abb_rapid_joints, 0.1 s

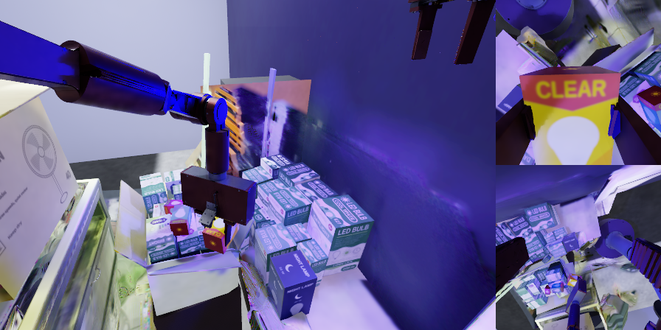R joints -109 -110 67 -26 31 -129 -81, 541 -302 746, -5 -8 -100, -100 3 5, 92. L joints 135 -105 -107 -57 7 -72 1, 536 70 351, -10 5 -99, 43 90 1, 43. Base. Camera 136 -1 781, 86 0 -51, 0 -100 0
T_ROB_R: MoveAbsJ [-108.7,-110.5,66.9,-26.5,30.7,-128.6,-80.7], vmax, fine, tool0;
T_ROB_R: g_MoveTo 92.0;
T_ROB_L: MoveAbsJ [135.1,-104.9,-106.5,-57.0,6.9,-71.9,1.0], vmax, fine, tool0;
T_ROB_L: g_MoveTo 43.0;
Set_base [0.0,0.0,0.0];

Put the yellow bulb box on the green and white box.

T_ROB_L: MoveAbsJ [135.4,-106.4,-114.6,-56.8,12.7,-71.4,-4.4], vmax, fine, tool0;
T_ROB_L: g_MoveTo 40.8;
Set_base [-0.1,0.0,0.0];
